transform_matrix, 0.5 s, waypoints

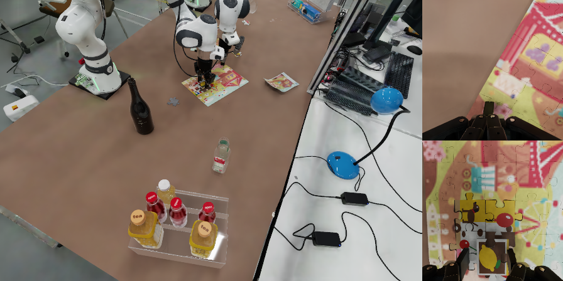R 437 -278 32, -3 2 -100, 93 -37 -4, 55. L 455 -55 20, -1 3 -100, 15 -99 -3, 0. Camera 851 -1140 873, -20 53 -82, 90 44 6
right matrix: 0.368 0.929 -0.034 0.437 0.930 -0.368 0.016 -0.278 0.002 -0.038 -0.999 0.032; gripper: 0.055
left matrix: 0.989 0.149 -0.009 0.455 0.150 -0.988 0.027 -0.055 -0.005 -0.028 -1.000 0.020; gripper: 0.000

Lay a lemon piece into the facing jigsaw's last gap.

right matrix: 0.382 0.924 -0.015 0.447 0.924 -0.382 0.002 -0.280 -0.004 -0.015 -1.000 0.016; gripper: 0.015
left matrix: 0.991 0.137 -0.004 0.457 0.137 -0.990 0.017 -0.058 -0.002 -0.018 -1.000 0.012
